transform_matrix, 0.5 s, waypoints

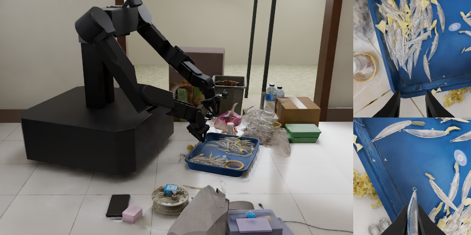R 395 107 83, 17 33 -93, 90 -44 0, 11. L 421 259 177, 34 -3 -94, -25 -97 -6, 28. Camera 904 -1666 876, -32 88 -34, 94 34 0
right matrix: 0.411 0.896 0.169 0.395 0.832 -0.444 0.332 0.107 0.372 0.004 -0.928 0.083; gripper: 0.011
left matrix: 0.905 -0.249 0.344 0.421 -0.256 -0.966 -0.027 0.259 0.339 -0.064 -0.939 0.177; gripper: 0.028

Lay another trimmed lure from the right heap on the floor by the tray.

right matrix: 0.417 0.891 0.181 0.403 0.828 -0.454 0.330 0.100 0.376 0.012 -0.927 0.086; gripper: 0.000
left matrix: 0.904 -0.252 0.345 0.420 -0.259 -0.966 -0.028 0.258 0.340 -0.064 -0.938 0.178; gripper: 0.030
